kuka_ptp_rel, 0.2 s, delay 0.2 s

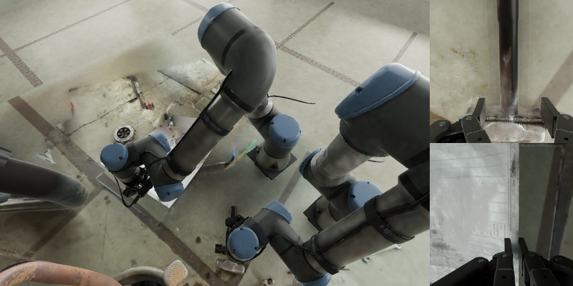R joints -98 -115 -110 -44 88 -121, 536 -392 103, 1 -4 -100, 93 37 0, 9. L joints -92 -104 -138 -28 90 131, 384 24 62, 0 0 -100, -73 68 0, 60. Camera 472 21 941, -32 -41 -86, -79 61 0

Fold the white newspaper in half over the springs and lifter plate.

R: PTP_REL {A1 -0.69, A2 6.00, A3 -1.93, A4 -3.21, A5 -0.81, A6 0.16}
R: GRIP(0.0)
L: GRIP(60.4)
